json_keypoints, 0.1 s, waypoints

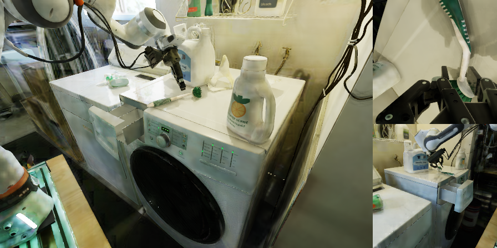R 642 -21 51, -13 -65 -75, 48 62 -62, 32. Camera 162 -583 352, 55 62 -56, 74 -68 -3
{"arm": {"points": [658.2, 56.8, 140.6, 629.7, -37.2, 66.9, 654.8, -5.2, 34.7]}}

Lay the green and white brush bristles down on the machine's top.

{"arm": {"points": [660.4, 51.3, 125.3, 633.9, -42.2, 50.3, 658.7, -9.8, 18.8]}}
